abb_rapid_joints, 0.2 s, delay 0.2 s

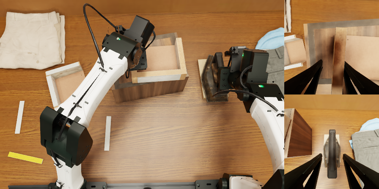R joints -4 81 56 -26 -3 -4, 377 -265 167, 63 1 -78, 3 -100 1, 54. L joints -29 115 108 -65 -12 -32, 414 61 180, 37 3 -93, 9 -100 0, 49. Camera 27 23 907, 35 0 -94, -2 -100 -1
T_ROB_R: MoveAbsJ [-3.8,81.2,56.2,-26.4,-2.9,-4.2], vmax, fine, tool0;
T_ROB_R: g_MoveTo 53.7;
T_ROB_L: MoveAbsJ [-29.0,115.0,107.9,-65.0,-12.3,-32.5], vmax, fine, tool0;
T_ROB_L: g_MoveTo 49.5;

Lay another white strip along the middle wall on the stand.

T_ROB_R: g_MoveTo 54.5;
T_ROB_L: MoveAbsJ [-30.1,106.6,114.6,-74.1,-13.0,-30.8], vmax, fine, tool0;
T_ROB_L: g_MoveTo 49.3;
